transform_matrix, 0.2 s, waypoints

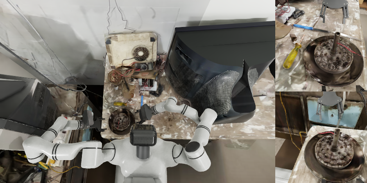R 234 38 89, -12 60 -79, 98 20 0, 66. L 182 276 85, 16 -59 -79, -97 -25 0, 66. Camera 4 19 1293, 33 2 -94, 2 -100 -1
right matrix: -0.161 0.980 -0.119 0.234 0.775 0.200 0.600 0.038 0.612 0.004 -0.791 0.089; gripper: 0.066
left matrix: 0.200 -0.967 0.156 0.182 -0.766 -0.254 -0.590 0.276 0.611 -0.002 -0.792 0.085; gripper: 0.066

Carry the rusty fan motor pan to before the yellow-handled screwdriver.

right matrix: -0.158 0.980 -0.118 0.235 0.784 0.198 0.589 0.035 0.601 0.001 -0.799 0.087
left matrix: 0.202 -0.967 0.153 0.181 -0.771 -0.253 -0.584 0.279 0.604 0.000 -0.797 0.084
